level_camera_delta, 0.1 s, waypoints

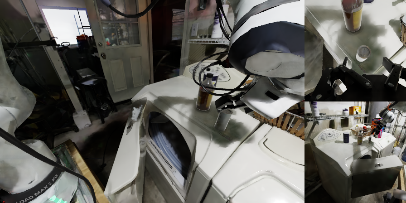R 277 247 321, 6 82 57, 99 1 -12, 88. Camera 356, -2 52 85, 100 4 0

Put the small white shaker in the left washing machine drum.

R502501499499500500500
